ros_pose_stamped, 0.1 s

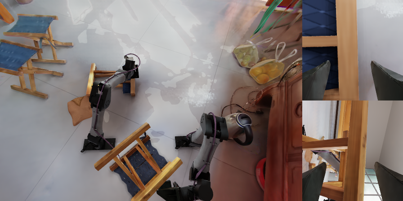R -252 -60 270, -13 99 3, -19 -6 98, 81. L 537 94 60, 72 -9 -69, -1 -99 11, 67. Camera -182 -21 990, 46 -3 -89, -3 -100 1
right_pose: {position: {x: -0.2516, y: -0.0597, z: 0.2697}, orientation: {x: -0.113, y: 0.687, z: 0.718, w: 0.021}}
right_gripper: {position: 0.0808}
left_pose: {position: {x: 0.5372, y: 0.0940, z: 0.0600}, orientation: {x: 0.920, y: 0.017, z: 0.388, w: 0.054}}
left_gripper: {position: 0.0668}

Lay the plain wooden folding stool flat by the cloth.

right_pose: {position: {x: -0.2379, y: -0.0428, z: 0.2857}, orientation: {x: -0.100, y: 0.680, z: 0.726, w: -0.013}}
right_gripper: {position: 0.0798}
left_pose: {position: {x: 0.5325, y: 0.0976, z: 0.0801}, orientation: {x: 0.924, y: 0.025, z: 0.379, w: 0.047}}
left_gripper: {position: 0.0681}
